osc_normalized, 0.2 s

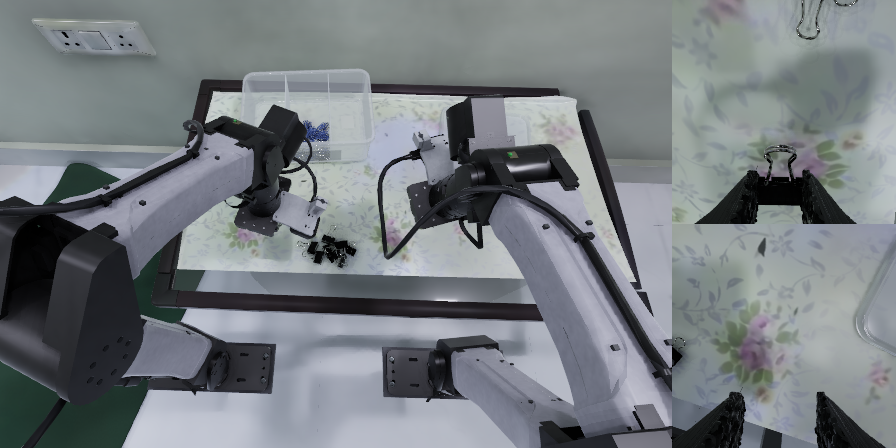R 257 -155 136, 31 12 -94, 30 -95 -2, 37. L 255 121 67, 6 11 -99, -97 24 -3, 24. Camera 6 -13 662, 38 1 -93, 3 -100 0

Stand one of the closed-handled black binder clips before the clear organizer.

[-0.010, 0.048, -0.086, -0.008, 0.016, 0.039, 0.24, 0.040, 0.017, -0.001, -0.101, 0.014, 0.145, 0.63]
